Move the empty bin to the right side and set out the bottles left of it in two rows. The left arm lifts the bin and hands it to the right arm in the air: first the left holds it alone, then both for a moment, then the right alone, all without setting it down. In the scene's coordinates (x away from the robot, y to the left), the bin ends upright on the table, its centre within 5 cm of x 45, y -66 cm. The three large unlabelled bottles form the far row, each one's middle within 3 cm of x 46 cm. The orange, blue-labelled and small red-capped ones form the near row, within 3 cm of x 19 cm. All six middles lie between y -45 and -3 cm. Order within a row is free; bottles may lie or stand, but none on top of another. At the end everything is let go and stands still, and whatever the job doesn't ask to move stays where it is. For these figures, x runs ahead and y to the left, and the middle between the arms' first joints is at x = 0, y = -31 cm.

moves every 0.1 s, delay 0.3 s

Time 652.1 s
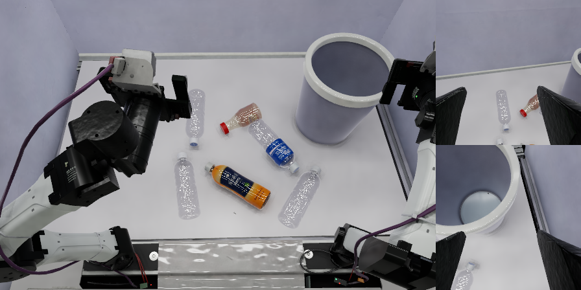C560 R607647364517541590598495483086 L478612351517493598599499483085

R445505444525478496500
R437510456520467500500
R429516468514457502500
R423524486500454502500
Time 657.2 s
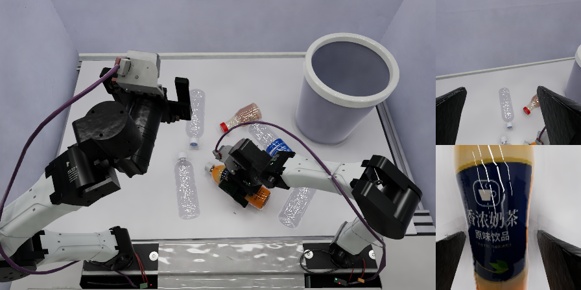C560 R521734341464590525556500583086 L478613351517494598599502483085

R491494504501499502460
R491494504501499502460
R491493504501499502460
R491493504501499502460
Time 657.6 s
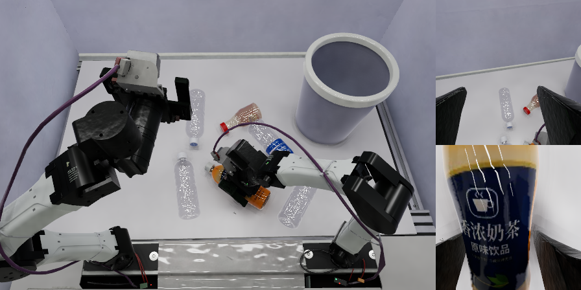C560 R520734341465591524556499583059 L478613351517494598599502483085

R491493504501499502460
R490473505505499508490
R490453505510499513490
R490434505514499519490
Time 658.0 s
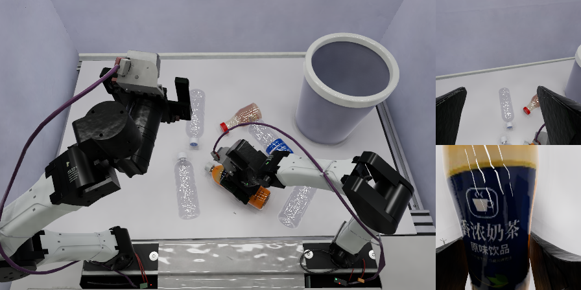C560 R520734341465590524556499583059 L478613351517494598599502483085

R491420504516499522490
R496442501512499516490
R500473498505499507490
R501498497
R502506497
